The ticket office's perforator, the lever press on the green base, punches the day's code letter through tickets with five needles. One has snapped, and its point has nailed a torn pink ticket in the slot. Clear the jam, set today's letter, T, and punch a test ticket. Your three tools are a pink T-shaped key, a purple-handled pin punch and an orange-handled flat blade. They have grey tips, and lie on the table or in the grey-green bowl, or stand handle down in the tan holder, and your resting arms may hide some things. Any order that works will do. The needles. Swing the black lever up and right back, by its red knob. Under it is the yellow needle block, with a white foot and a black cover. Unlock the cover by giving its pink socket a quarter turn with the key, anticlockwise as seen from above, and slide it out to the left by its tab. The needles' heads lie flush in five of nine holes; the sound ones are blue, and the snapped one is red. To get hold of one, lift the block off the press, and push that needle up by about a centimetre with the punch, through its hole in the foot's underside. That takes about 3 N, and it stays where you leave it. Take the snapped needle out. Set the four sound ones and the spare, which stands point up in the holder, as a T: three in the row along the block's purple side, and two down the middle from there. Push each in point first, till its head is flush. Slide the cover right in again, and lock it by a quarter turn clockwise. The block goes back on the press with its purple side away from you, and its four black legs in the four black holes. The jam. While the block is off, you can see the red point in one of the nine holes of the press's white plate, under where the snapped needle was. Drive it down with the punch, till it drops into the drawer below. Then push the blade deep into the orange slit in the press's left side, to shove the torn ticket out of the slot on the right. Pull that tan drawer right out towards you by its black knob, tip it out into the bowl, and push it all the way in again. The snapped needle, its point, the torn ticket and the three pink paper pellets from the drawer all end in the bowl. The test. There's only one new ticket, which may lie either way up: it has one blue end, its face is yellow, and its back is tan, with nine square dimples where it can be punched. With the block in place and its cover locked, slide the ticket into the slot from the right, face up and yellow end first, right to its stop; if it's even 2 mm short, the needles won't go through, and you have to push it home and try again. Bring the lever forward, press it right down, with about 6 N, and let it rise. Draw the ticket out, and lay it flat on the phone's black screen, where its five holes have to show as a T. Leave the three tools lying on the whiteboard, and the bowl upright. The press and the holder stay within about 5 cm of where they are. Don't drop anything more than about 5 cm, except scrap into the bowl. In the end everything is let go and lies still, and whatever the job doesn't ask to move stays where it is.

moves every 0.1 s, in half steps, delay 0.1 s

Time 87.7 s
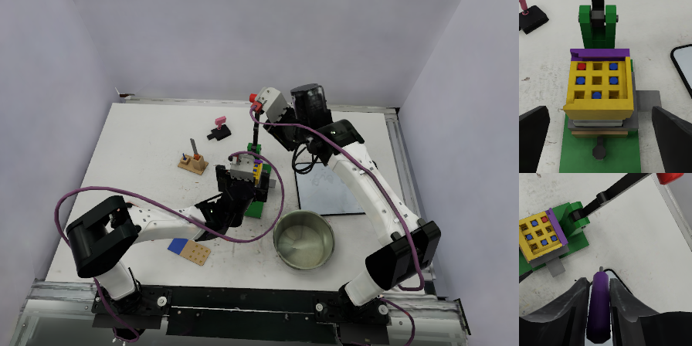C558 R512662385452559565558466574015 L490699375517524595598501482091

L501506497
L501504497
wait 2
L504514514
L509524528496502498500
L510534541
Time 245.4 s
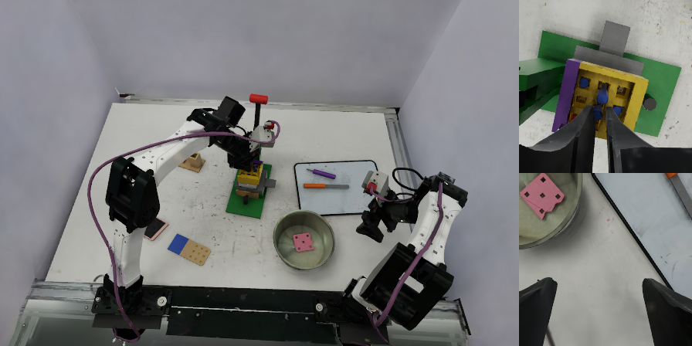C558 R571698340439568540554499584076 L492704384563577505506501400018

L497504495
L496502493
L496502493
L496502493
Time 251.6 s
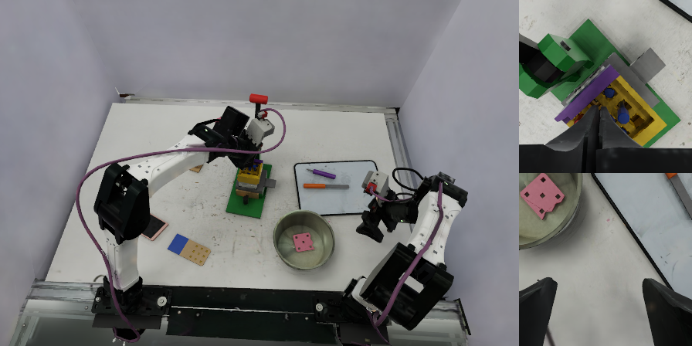C558 R571698340439568540554499584076 L493703388552576538559500419000

L490452485496500505515
L490450471498498501514
L489452454498498501505
L489444464498488501511
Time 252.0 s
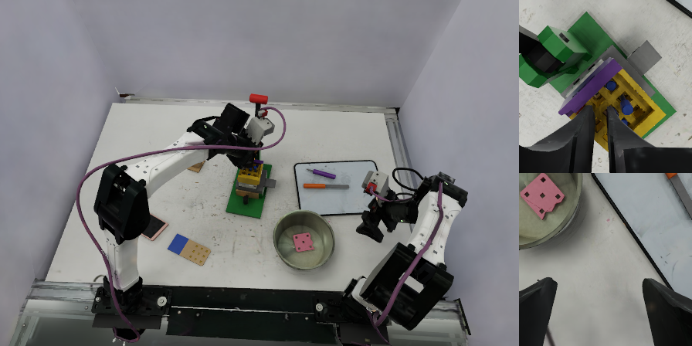C558 R571698340439568540554499584076 L492701386551578536558500419010

L488438474498478501510
L489438498497462502510
L490434514495452503509
L488450525495444503500
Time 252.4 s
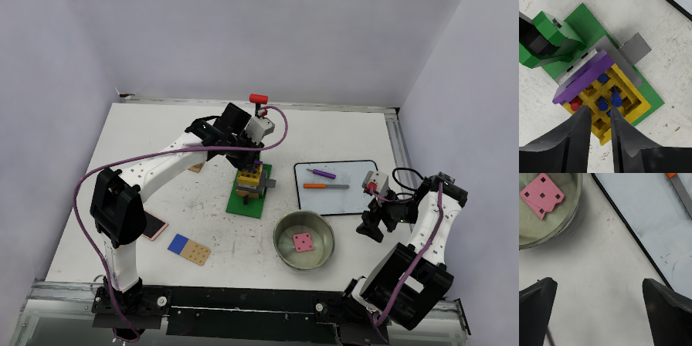C558 R571698340439568540554499584076 L491695383547579539564499423019

L485492529491440508500
L480544525486442512500
L481568522483450514500
L483560518486458512500
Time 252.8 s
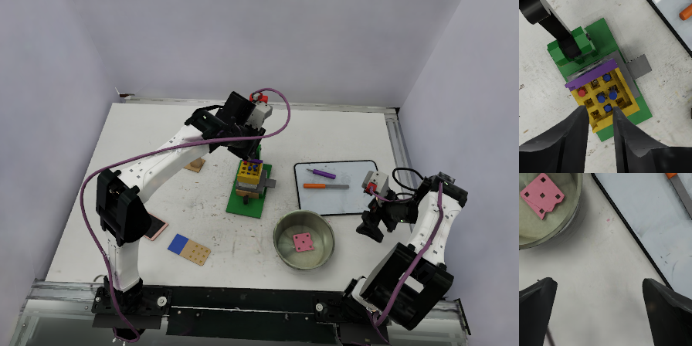C558 R571698340439568540554499584076 L492690386538579547580498440021

L487532516494468509500
L488518518499476506500
L490510518501480504500
L489514519501484504500
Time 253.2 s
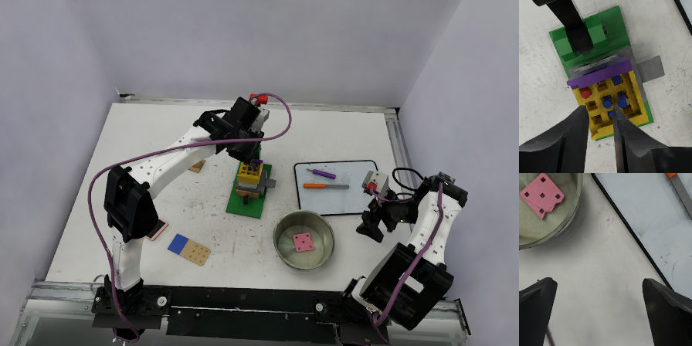C558 R571698340439568540554499584076 L490696387529583548587498450021

L489518519501486504500
L489524519501488504500
L490524518501490504500
L492522517502492503500
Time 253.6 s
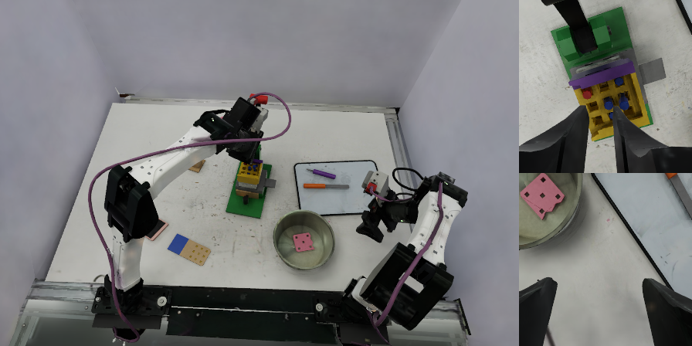C558 R571698340439568540554499584076 L490696388528583548588498452021

L493524514501492504500
L492524513501492504500
L492522513501492504500
L490520511501492504500
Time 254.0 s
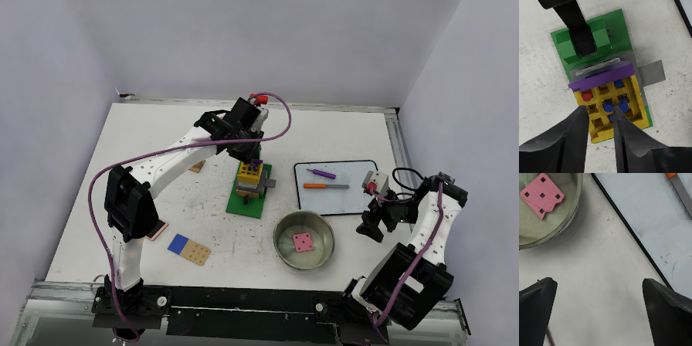C558 R571698340439568540554499584076 L490696388528582549588498452021

L490520511499492506500
L491516508498494504500
L494510506
L495500503
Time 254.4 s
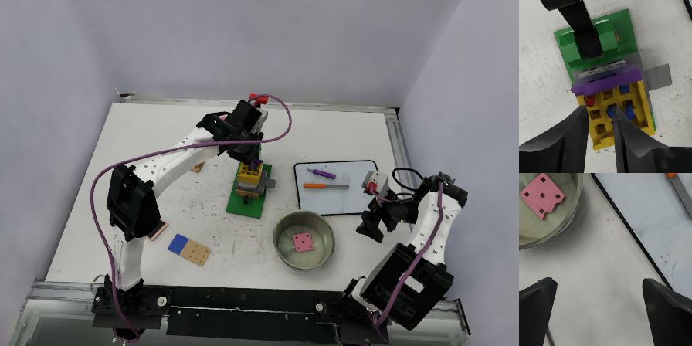C558 R571698340439568540554499584076 L490700389525584549589500454021

L495492503
L497492502
L497492502
L498492501
L500492500
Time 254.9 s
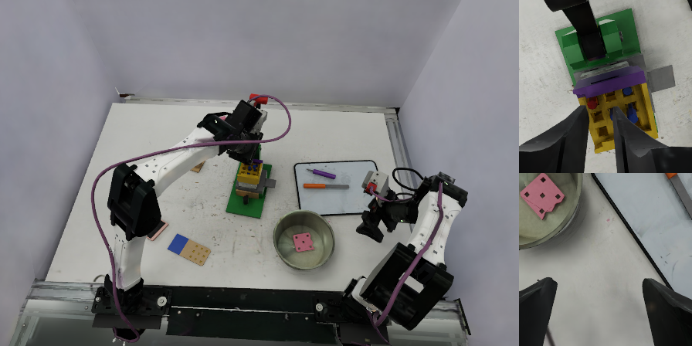C558 R571698340439568540554499584076 L489700389525584549589500455021

L500492500
L502492499
L502492499
L502492499
L511482488502502499500
L521474477
L519478478504502499479
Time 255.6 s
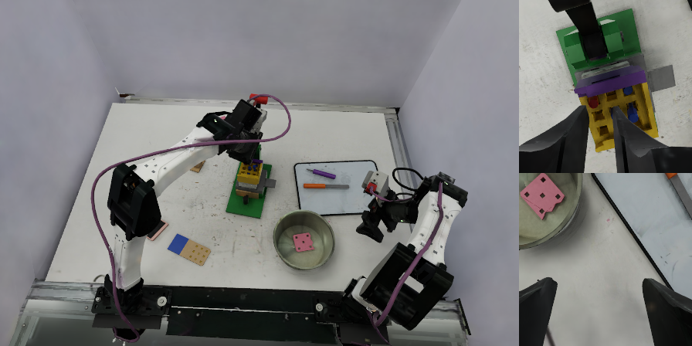C558 R571698340439568540554499584076 L489699389525584549590500456021

L514482481504502499479
L511488483503502501488
L507488486
L507488488
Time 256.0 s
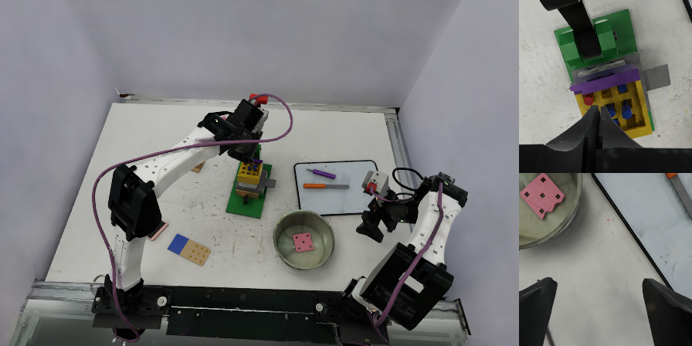C558 R571698340439568540554499584076 L490698389524583549590500456000

L507486488
L507492488
L504498492
L502500496
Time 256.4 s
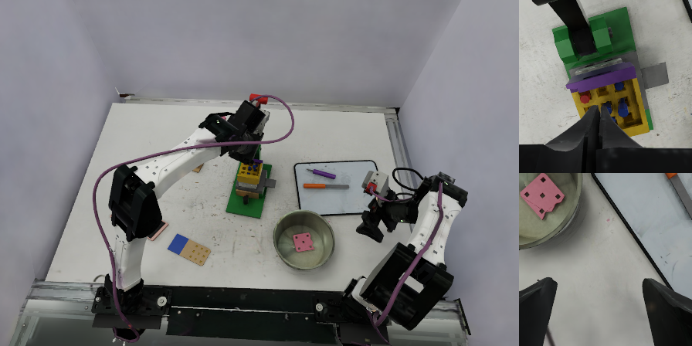C558 R571698340439568540554499584076 L491698388524584549589501455000

L499508498
L499516498
L499516498
L501510502
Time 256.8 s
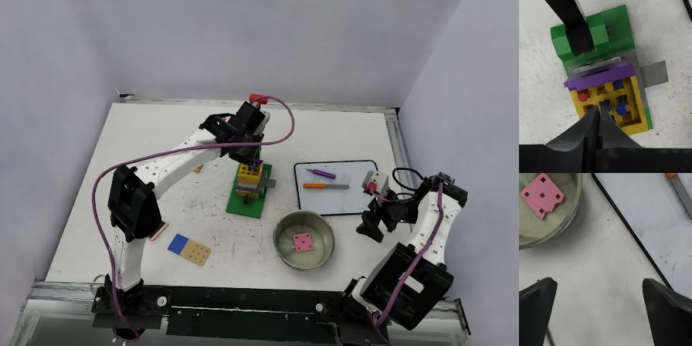C558 R571698340439568540554499584076 L491699387524584549589501455000

L502502503
L502500503
hold
hold
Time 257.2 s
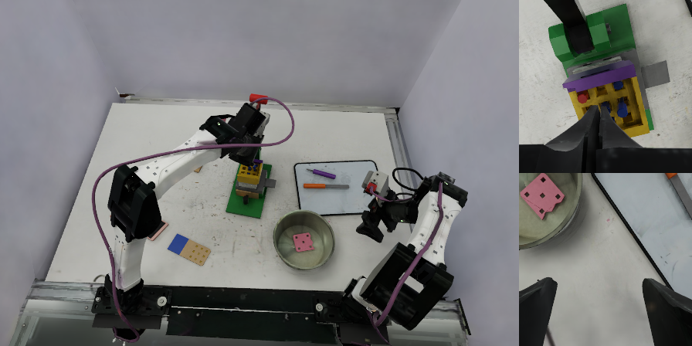C558 R571698340439568540554499584076 L491700387524584549589501455000

hold
hold
hold
hold
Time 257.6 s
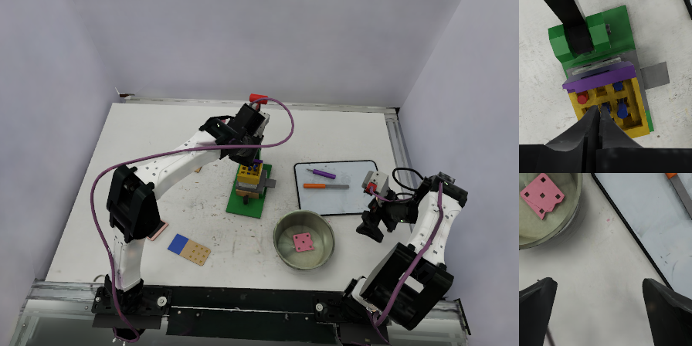C558 R571698340439568540554499584076 L491700387525583550589501455000

hold
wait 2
L502508499
L505512497
L505522497
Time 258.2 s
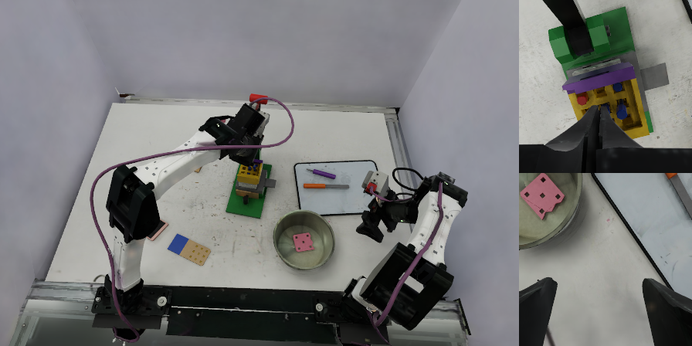C558 R571698340439568540554499584076 L491700387525583550589501455000

L504528499
L504530499
L504532499
L504522499
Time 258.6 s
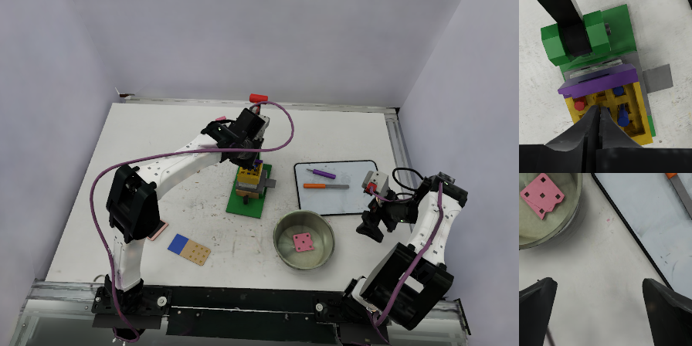C558 R571698340439568540554499584076 L491704387524583550589501455000

L504516499
L504518499
L503518498
L503500498
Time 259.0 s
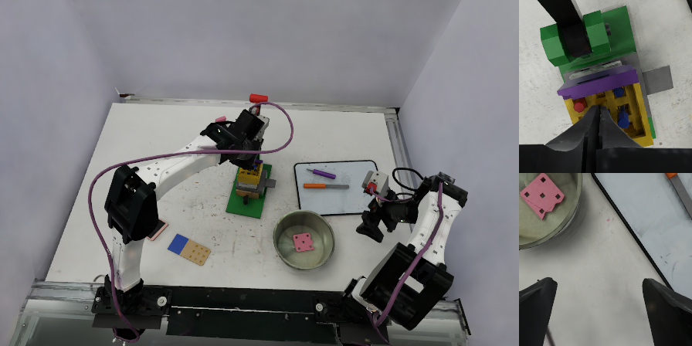C558 R571698340439568540554499584076 L491704387525582551589500455000

L503480498
L502464499
L500450500
L494460509498500501521
L485482510497500502521
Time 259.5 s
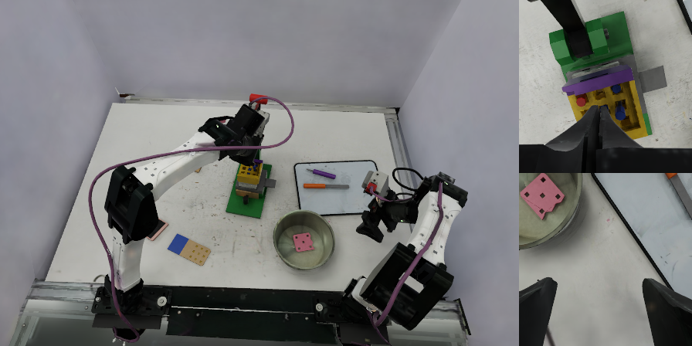C558 R571698340439568540554499584076 L492697388526581553589500455002

L479498512495500503519
L482502509495500503500
L483506514
L484510515
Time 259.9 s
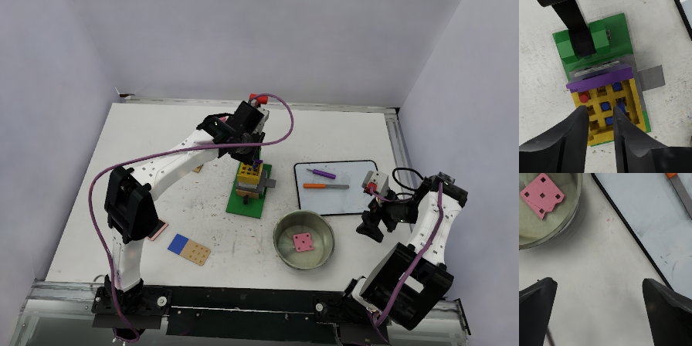C558 R571698340439568540554499584076 L491697388526581552590500456021

L487514513
L490520511
L494520509
L496520508
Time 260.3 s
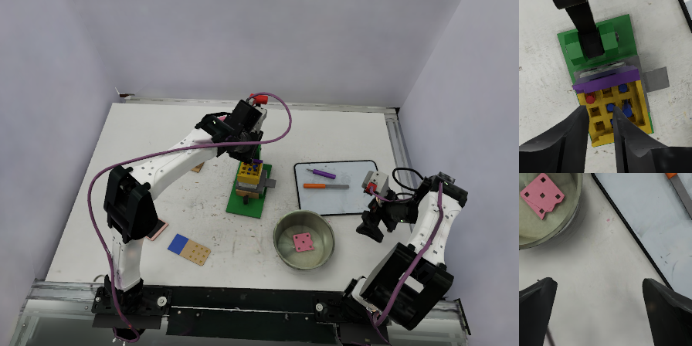C558 R571698340439568540554499584076 L490697389525581552590500457021

L494518506
L496516508
L494516506
L494514506
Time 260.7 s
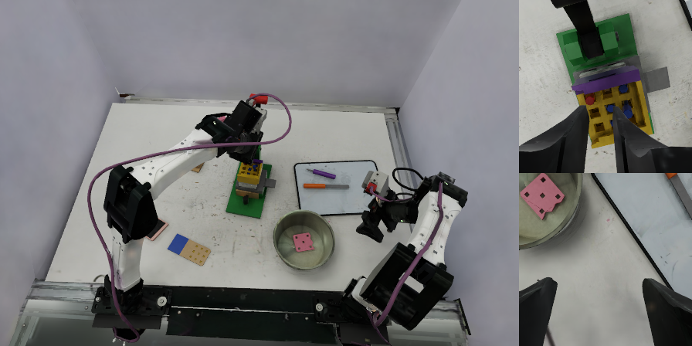C558 R571698340439568540554499584076 L490697389526582552590500456021

L494514506
L498514504
L501514502
L503512501
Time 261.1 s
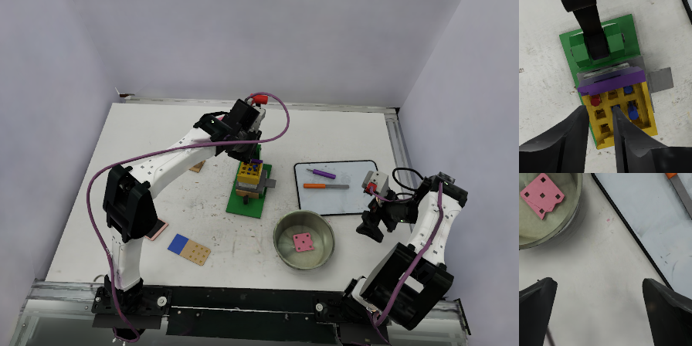C558 R571698340439568540554499584076 L489698390526582552590500456021

L502512499
L502506499
hold
L502496499
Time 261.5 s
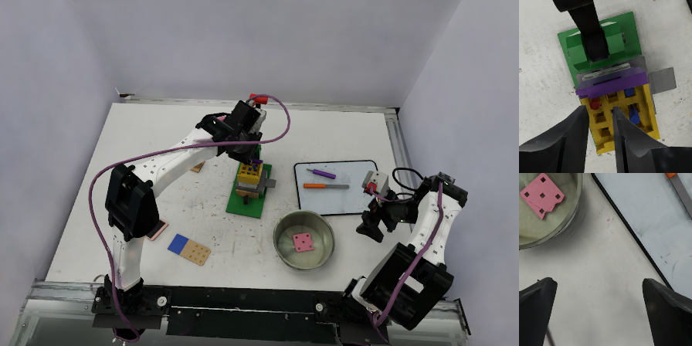C558 R571698340439568540554499584076 L489700390525583551589500455021

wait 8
L498500501
L495504503
L495510503
L495514503
L495520503
L495520503
L495512503
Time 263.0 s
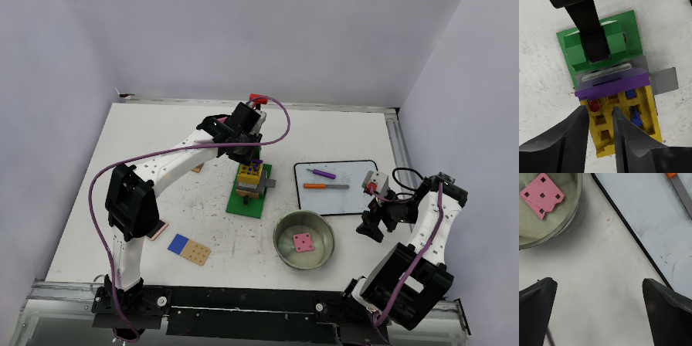C558 R571698340439568540554499584076 L489702390525583550589500455021

L496508505
L496502505
L495502503
L495502503
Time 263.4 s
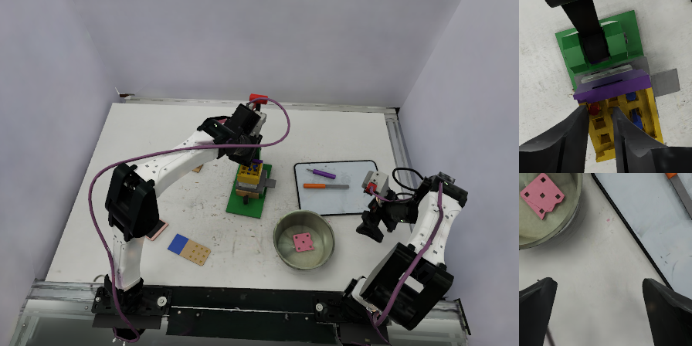C558 R571698340439568540554499584076 L489702390525583551589500455021

L494502502
L494500502
L495498503
L497496502
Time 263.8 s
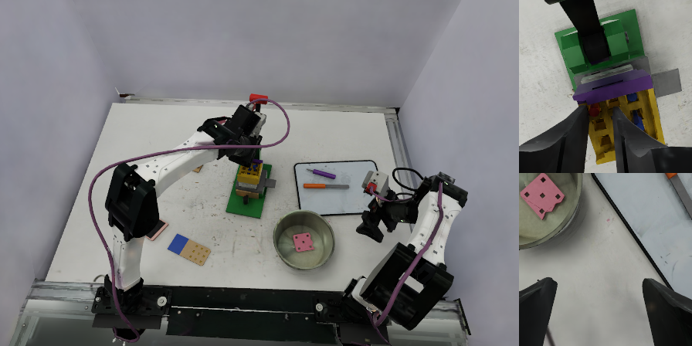C558 R571698340439568540554499584076 L489704390525583550590500456021

L498494501
L500494500
L500494500
L500494500
L502494499500500500479
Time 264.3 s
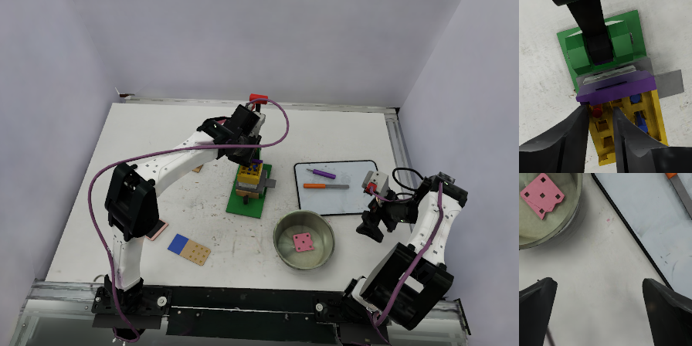C558 R571698340439568540554499584076 L488704390525583550590500456021

L502494499502500499479
L500494500502500499488
L500494500502500499492
L502494499500500500493
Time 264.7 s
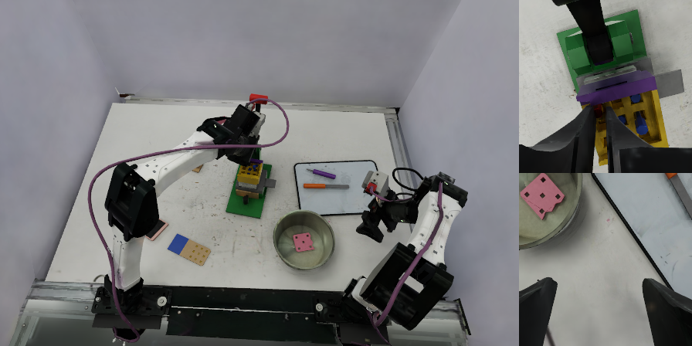C558 R571698340439568540554499584076 L488704390525583550590500456009

L500494500500500500492
L500488500
L500482500
L502476499
L502472499
L502472499
L502478499
L500482500
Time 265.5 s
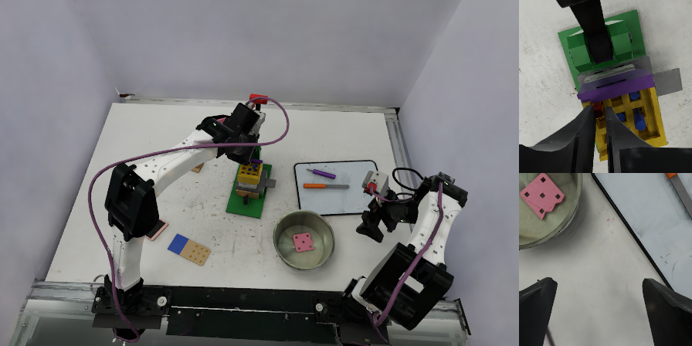C558 R571698340439568540554499584076 L488702390525583550590500456009

L501484502
L503484501
L503486501
L500494500
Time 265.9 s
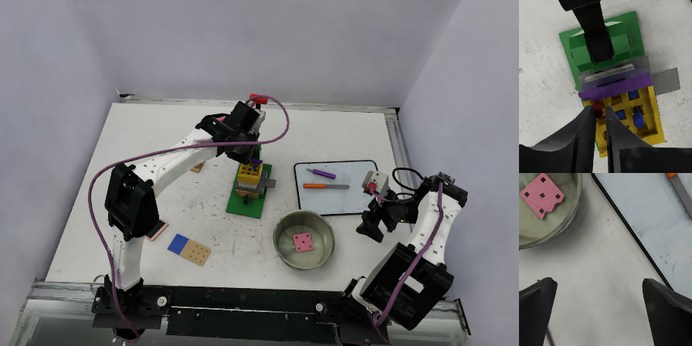C558 R571698340439568540554499584076 L488700390525582551590500456009

hold
L499506498
L500504500
hold
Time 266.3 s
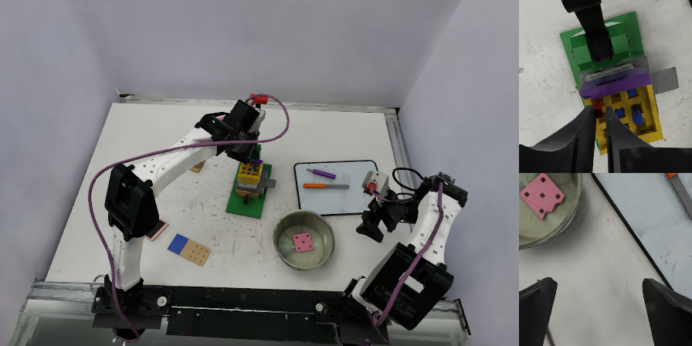C558 R571698340439568540554499584076 L488699390525583551590500456009

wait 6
L500488500
L500472500
L500456500
L502446499
L499450498
L496462493
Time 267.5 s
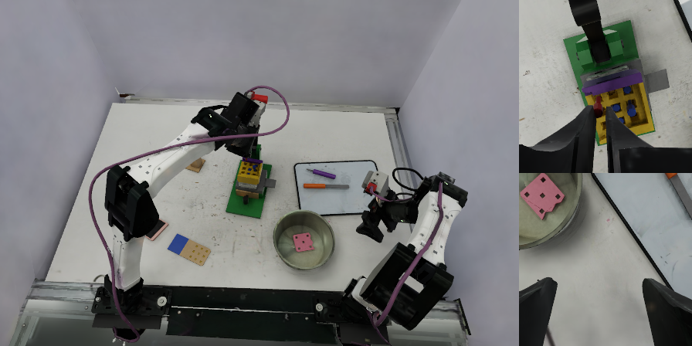C558 R571698340439568540554499584076 L489691391527581553590499456009

L495488492493500504493
L495514492491500508493
L510520472488504503493
L526504452491508497493
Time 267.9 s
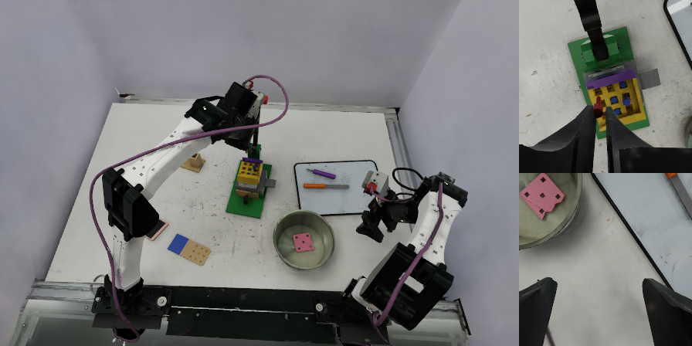C558 R571698340439568540554499584076 L489684391528579554590499456009

L531498456492508496493
L543490441494512487493
L552480425493514483493
L557472412496514479493
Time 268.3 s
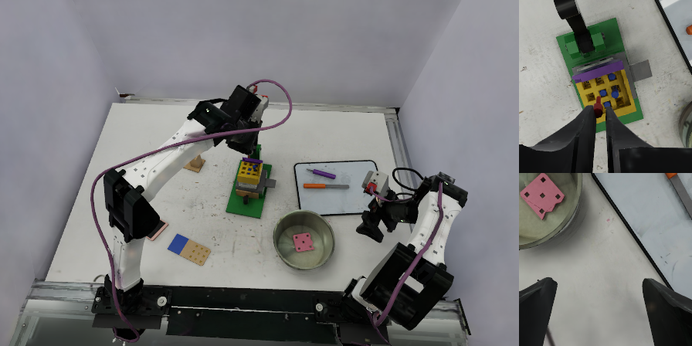C558 R571698340439568540554499584076 L492685386530581550588497452009

L550466434500510478493
L555480435501512476493
L556498437500512474493
L564514427497514473493
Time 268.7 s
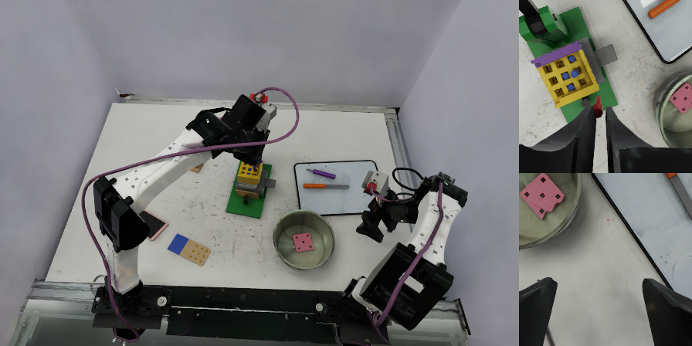C558 R571698340439568540554499584076 L498681374541578547583489445009

L555510442499510477493
L563508442500510474493
L564512444503510472493
L565522436502512470493
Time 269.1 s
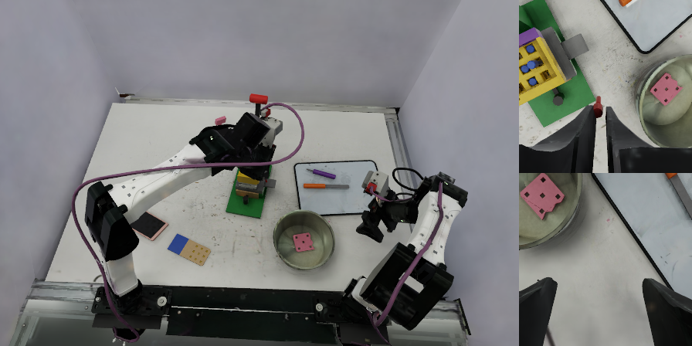C558 R571698340439568540554499584076 L504686365549576543579482441009

L559514447501510476493
L563510447501510473493
L564510448502510470493
L564524434501512468493
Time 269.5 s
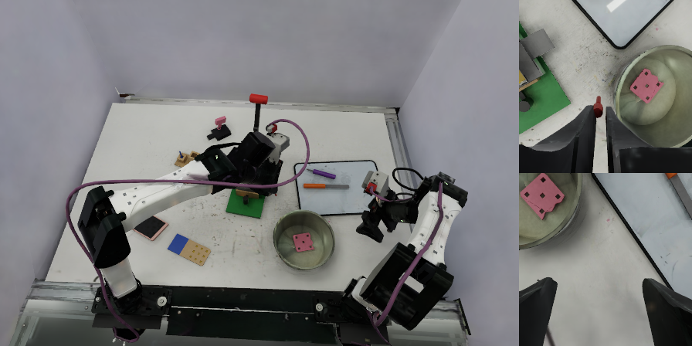C558 R571698340439568540554499584076 L511691357557571540574476437009

L555516442500512474493
L561510443500512471493
L563506447501510468493
L564514437501512468493
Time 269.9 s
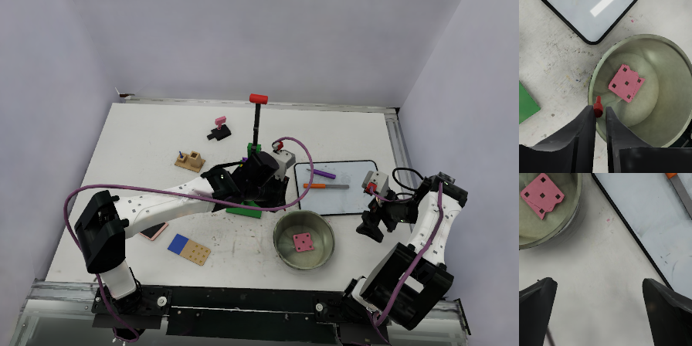C558 R571698340439568540554499584076 L516696349564567536568471433009

L555512442500512474493
L552504449500510474493
L547498459501508476493
L542504463500506478493
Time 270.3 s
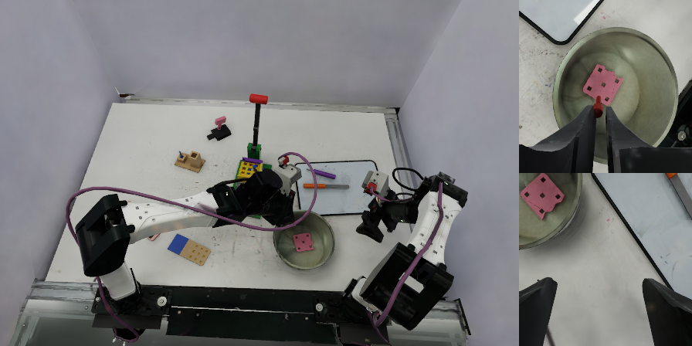C558 R571698340439568540554499584076 L523700341573560533561465429009

L537508461498506482493
L533508466499506484493
L527512472498504487493
L524516475498504489493
